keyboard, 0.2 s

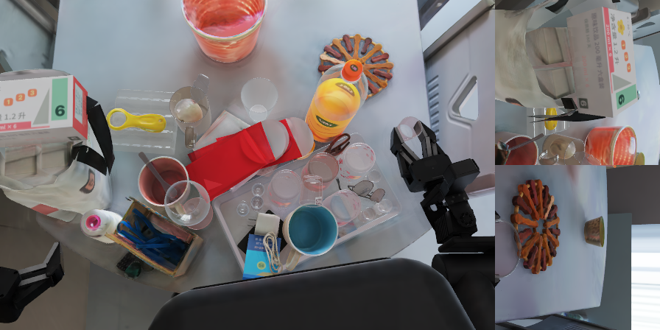R 331 850 274, -26 20 94, 96 0 27, 44. L -326 641 46, 9 60 80, 99 0 -11, 107. Camera 898, 0 97 23, 100 0 0

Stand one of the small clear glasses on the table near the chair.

R> f4 x10
